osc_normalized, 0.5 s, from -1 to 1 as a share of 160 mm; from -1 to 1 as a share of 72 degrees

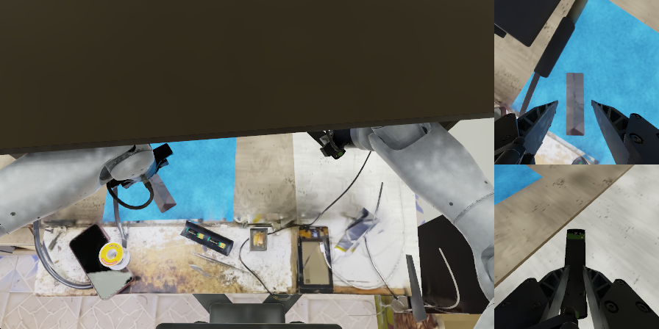R 503 -194 19, 37 33 -87, 67 -74 0, 18. L 381 230 58, 16 11 -98, 56 -83 0, 54. Camera 93 2 837, 38 0 -93, 0 -100 0

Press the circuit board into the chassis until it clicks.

[-0.004, -0.004, 0.094, -0.001, 0.002, 0.000, -0.25, 0.000, 0.000, 0.000, 0.000, 0.000, 0.000, -0.32]
